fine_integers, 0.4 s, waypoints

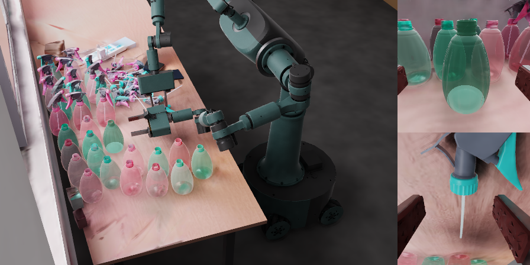R 675 -49 64, 0 34 -94, -100 0 0, 52. L 827 111 107, 99 -10 -10, -10 -99 0, 86. Base. Camera 1083 1702 1402, -24 -73 -64, -95 32 0
67490,-4881,6354,-20322,20334,3516,5213,82676,11117,10656,22747,-1195,20665,8600,0,0,0

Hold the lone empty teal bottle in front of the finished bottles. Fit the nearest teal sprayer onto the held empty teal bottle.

67544,-4848,6018,-20203,20243,3679,4979,83512,10911,10371,22662,-1125,20844,8600,0,0,1
